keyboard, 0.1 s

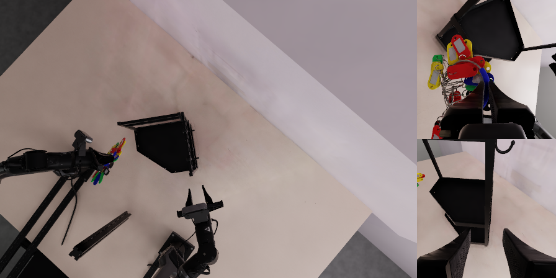R -40 990 -131, -19 55 81, 97 0 23, 43. L -362 994 -13, 69 72 0, 67 -64 -37, 5. Camera 1264, 0 100 6, 100 0 0

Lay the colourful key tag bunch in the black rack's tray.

L> d7 r7 s10 i5 e7 l1 x5
